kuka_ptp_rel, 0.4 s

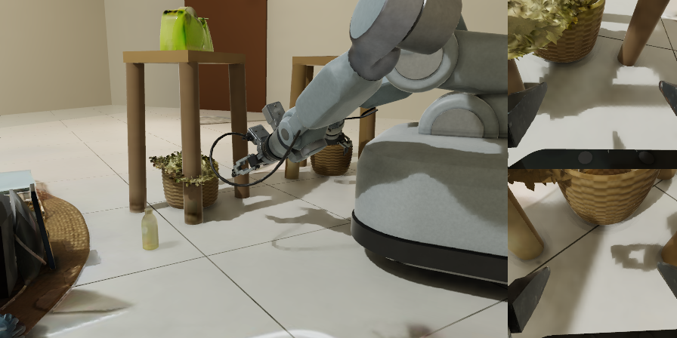R joints -86 77 12 100 52 13 79, 251 -366 110, 22 -67 -71, -95 -32 0, 101. L joints 80 -50 10 -97 -34 -3 -5, 348 76 138, 70 -50 -50, -48 -86 18, 101. Camera -152 1068 401, 43 -88 -23, -90 -44 0

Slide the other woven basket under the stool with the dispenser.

END
